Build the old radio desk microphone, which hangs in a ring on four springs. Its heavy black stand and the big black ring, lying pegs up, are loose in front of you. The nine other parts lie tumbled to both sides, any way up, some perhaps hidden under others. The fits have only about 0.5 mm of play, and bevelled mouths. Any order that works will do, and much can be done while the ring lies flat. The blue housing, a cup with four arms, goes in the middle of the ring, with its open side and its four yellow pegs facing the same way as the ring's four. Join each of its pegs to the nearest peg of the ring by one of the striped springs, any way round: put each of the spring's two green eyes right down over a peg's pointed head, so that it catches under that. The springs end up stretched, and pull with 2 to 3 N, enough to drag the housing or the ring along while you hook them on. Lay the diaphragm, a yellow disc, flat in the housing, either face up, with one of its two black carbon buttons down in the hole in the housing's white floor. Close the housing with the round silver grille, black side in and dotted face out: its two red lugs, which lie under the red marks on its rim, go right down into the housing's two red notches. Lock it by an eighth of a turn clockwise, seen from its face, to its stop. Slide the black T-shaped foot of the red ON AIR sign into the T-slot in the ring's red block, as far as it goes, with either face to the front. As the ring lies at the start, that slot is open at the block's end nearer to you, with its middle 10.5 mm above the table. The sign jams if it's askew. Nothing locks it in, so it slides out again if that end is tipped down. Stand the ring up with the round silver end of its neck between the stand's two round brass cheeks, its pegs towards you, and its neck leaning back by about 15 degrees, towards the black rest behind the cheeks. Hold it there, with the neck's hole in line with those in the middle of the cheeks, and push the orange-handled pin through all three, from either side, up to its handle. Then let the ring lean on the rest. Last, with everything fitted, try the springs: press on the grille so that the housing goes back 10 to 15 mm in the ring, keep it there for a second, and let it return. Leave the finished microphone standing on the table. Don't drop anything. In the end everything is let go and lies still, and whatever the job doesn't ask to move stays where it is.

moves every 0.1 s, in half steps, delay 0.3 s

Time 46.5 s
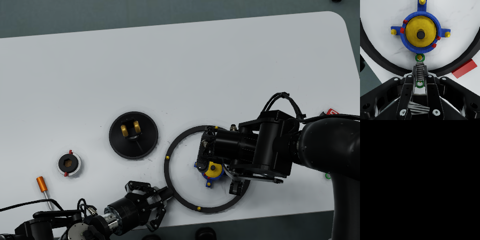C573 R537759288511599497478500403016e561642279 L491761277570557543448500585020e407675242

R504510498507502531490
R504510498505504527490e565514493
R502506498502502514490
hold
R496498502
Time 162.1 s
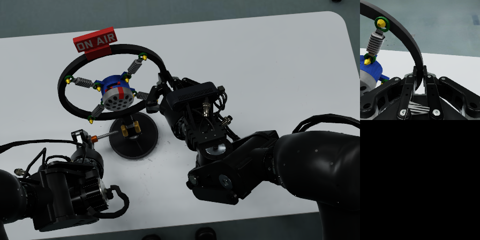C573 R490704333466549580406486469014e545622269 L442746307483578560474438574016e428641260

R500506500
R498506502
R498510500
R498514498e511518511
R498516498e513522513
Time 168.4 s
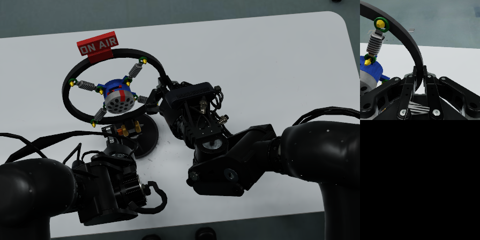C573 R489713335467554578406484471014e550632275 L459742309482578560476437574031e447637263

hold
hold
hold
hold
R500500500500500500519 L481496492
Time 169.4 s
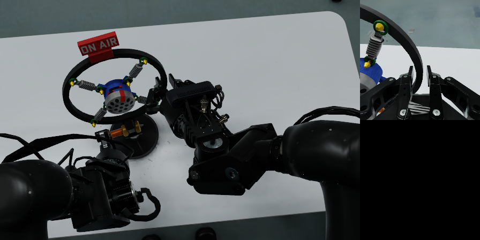C573 R490712334467553578406484471031e551631275 L451740304482578560476437574031e447631262

R507472456498500502500 L436490473
R503480468 L460494482
R479478472489500509500 L487496493
R460472462482504518500 Le494498499
R465474470486502515500 Le490500499
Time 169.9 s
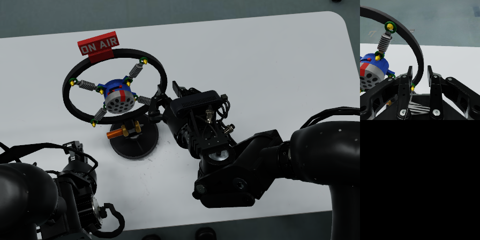C573 R491707327466554577406482472031e553627274 L438738298481578560476437574031e445627260

R471490473484502514493e497488494 Le490500499
R467498470478506522493e500494498
R459492468477504526489
R461496468477504526493
R461504468475506524492
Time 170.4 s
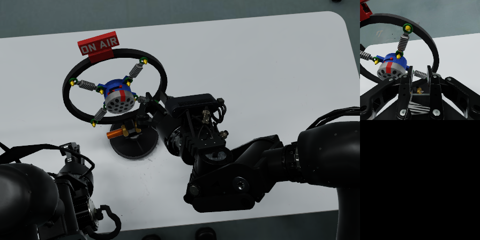C573 R483703320461560570409464479026e555625273 L438738298482578560476437574031e446627260

R461506468476506522495
R474506477484502514500e496506502
R480512484491500509500e488504501
R477514486493500505500
R476516483491500505500
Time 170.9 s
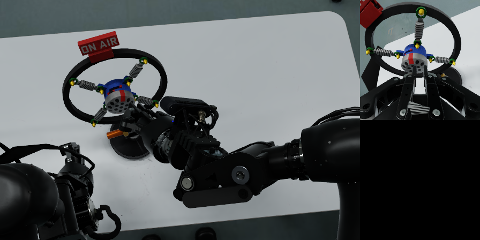C573 R474703314451563561418443493015e556629275 L438738298482578560476437574031e446627260

R480514484493500505500
R485512486496500504500
R488512495
R490510503
R491510505
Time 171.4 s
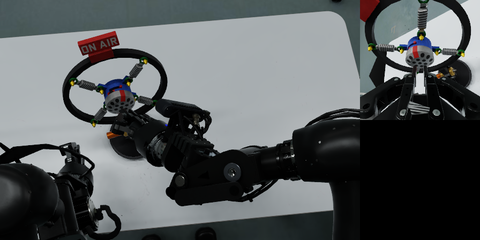C573 R469705312449563559421439496015e554631276 L438738298482577560476437574031e446627260

R493510507
R496508502
R496506496
R497506494
R499506494
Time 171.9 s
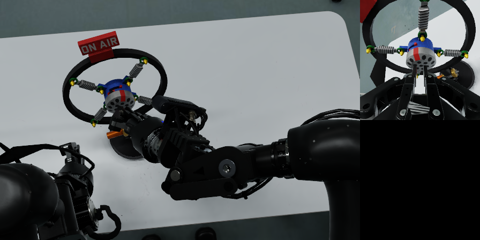C573 R468706314449563558421439497015e553632276 L438738298482577560476437574031e446627260

R499506494
R498506496
R498504496
hold
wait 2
R498502502
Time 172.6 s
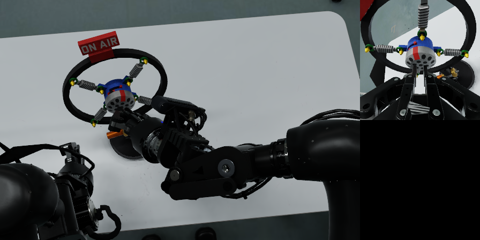C573 R467706314449563558421439496015e553633276 L438738298482577560476437574031e446627260

R498504504
R497504510
R497506514
R497504510
R497504510
R495504512
R497504510
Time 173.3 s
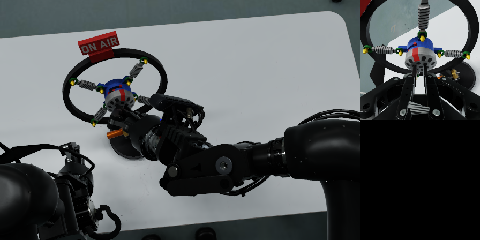C573 R467708315449563558421439496015e552634276 L438738298482577560476437574031e446627260

R499502510
R499504514
R499502512
R499500506
hold
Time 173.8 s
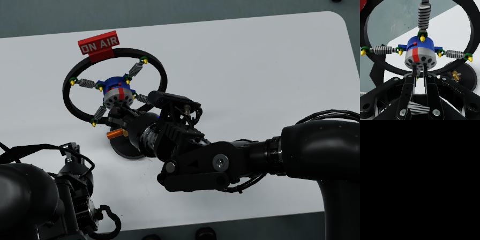C573 R466709317448564557421439496015e551635276 L438738298482577560476437574031e446627260

R502498504
R502498504
R502498504
R502498502
hold
hold
hold
R502498500
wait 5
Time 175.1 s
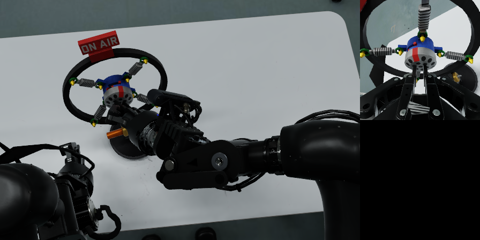C573 R466709318449563558421439496015e551635276 L438738298482577560476437574031e446627260

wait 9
R500500496
R503498492
R503496488
R503496486
R507494477
R509490469
R510488461
R508488461
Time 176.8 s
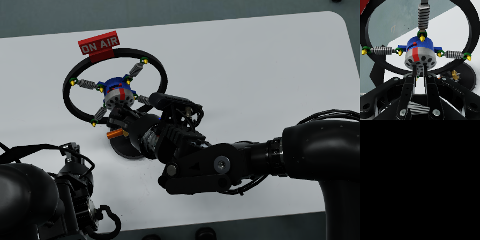C573 R467708315449563558421439496015e552633276 L438738298482577560476437574031e446627260

R508490465
R505492474
R504494478
R504496480
R504496482
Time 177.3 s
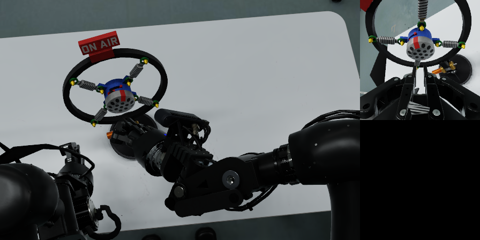C573 R469705307449563558421439496015e554630275 L438738298482577560476437574031e446627260

R504496484
R504496484e471450473
R502496484e463440466
R497490490508496499500
R497498490
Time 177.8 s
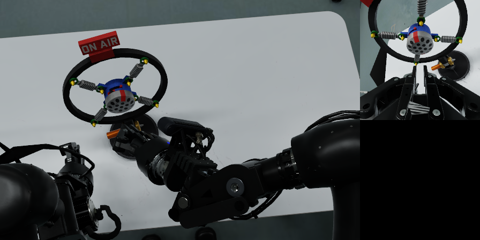C573 R471704302449564558421438499015e552626273 L438738298482577560476437574031e446627260

R499502494
R498502498
R498504498
R498504496
R500502498
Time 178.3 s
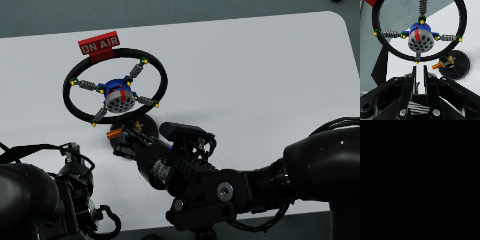C573 R471702301449562559421439496015e549620270 L438738298482577560476437574031e446627260

R500502498
hold
hold
hold
hold
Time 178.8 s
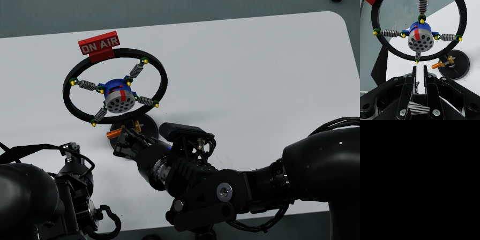C573 R471703301448563559421439496015e548620270 L438738298482577560476437574031e446627260

hold
hold
hold
hold
hold
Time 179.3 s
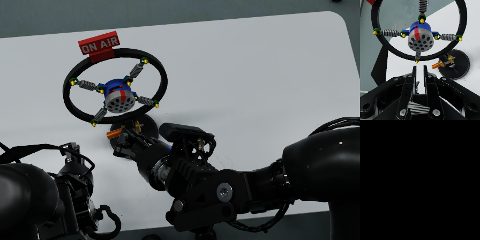C573 R471703301448563559421439496015e548620270 L438738298482577560476437574031e446627260

hold
hold
hold
hold
hold
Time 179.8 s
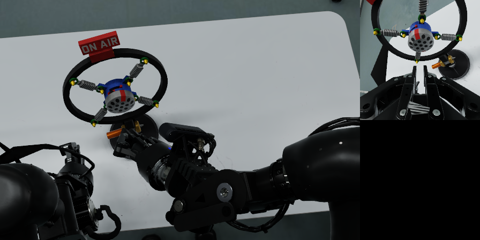C573 R471703301448563559421439496015e548620270 L438738298482577560476437574031e446627260

done
